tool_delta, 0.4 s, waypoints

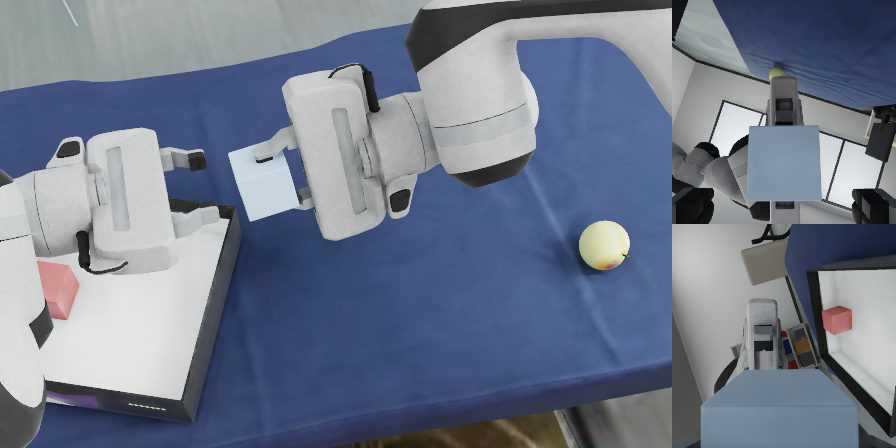R -68 729 506, -95 9 -30, 18 95 -27, 46. L -140 718 488, 97 5 25, -26 30 92, 78. Camera 939, 0 85 52, 100 0 0

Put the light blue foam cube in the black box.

R504482509511498498497 L495505504497493501499
